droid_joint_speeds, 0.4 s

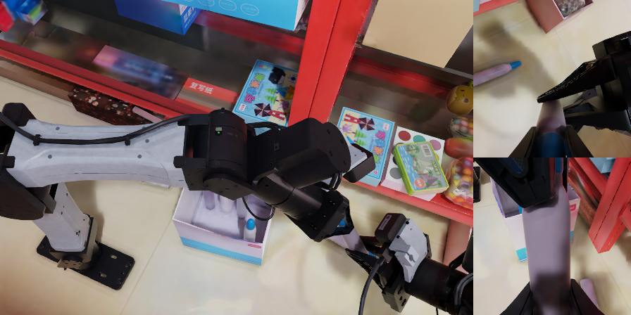R joints 11 42 42 -50 -51 -46, 154 -157 211, 24 84 -48, 97 -26 4, 22. L joints -68 96 98 -47 5 -42, 160 -113 269, 19 -67 -72, -52 -69 51, 20. Camera -78 -51 811, 45 19 -87, 39 -92 0

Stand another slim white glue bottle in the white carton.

[0.00, 0.00, 0.00, 0.00, 0.00, 0.00, 0.51, 0.00, 0.00, 0.00, 0.00, 0.00, 0.00, 1.00]
